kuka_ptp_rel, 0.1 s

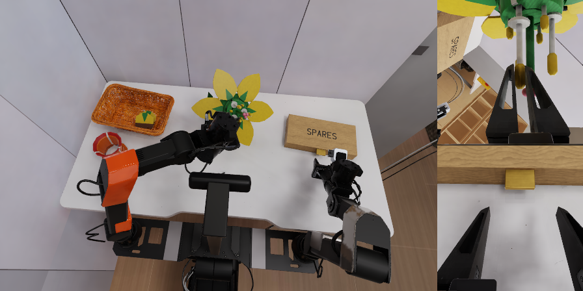R joints -11 75 -16 -27 4 -2, 286 -376 68, 81 -11 -57, -12 -99 1, 61. L joints -63 106 -103 25 32 -143, 307 -37 263, 79 -41 -45, 60 38 70, 9. Camera -106 -4 889, 46 2 -89, 8 -100 1

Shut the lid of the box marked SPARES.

R: PTP_REL {A1 0.03, A2 0.13, A3 0.13, A4 -0.12, A5 -0.05, A6 0.01}
R: GRIP(61.5)
L: GRIP(0.0)
